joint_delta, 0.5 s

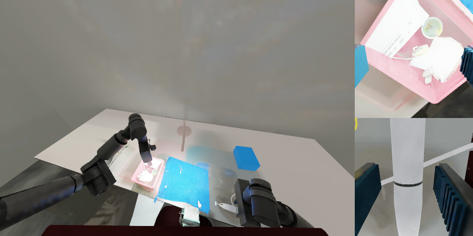R joints 111 -81 36 120 25 -129 -10, 163 -284 36, -3 -10 -99, -97 25 0, 43. L joints -130 -96 140 -94 -31 123 4, 374 189 146, 0 1 -100, -92 -40 0, 74. Torso joints 194. Base. Camera 56 1 701, 78 2 -62, 1 -100 -2

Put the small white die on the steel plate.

R534398531487501403607499
